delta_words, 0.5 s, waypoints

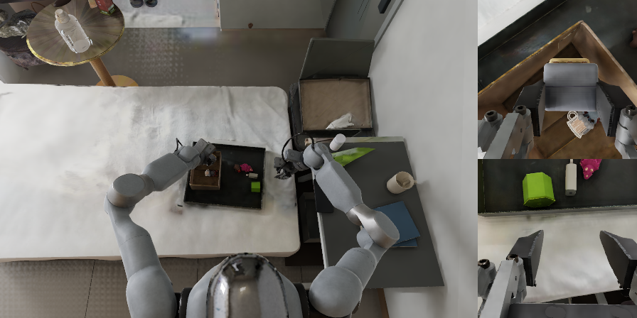R 191 1299 517, -40 91 13, 15 -7 99, 54. L -130 1350 611, 26 89 39, 77 5 -63, 41. Camera 1451, 1 91 41, 100 -1 0

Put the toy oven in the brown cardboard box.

R open 1 L left 3 down 39 away 4 tipaway 0 close 7
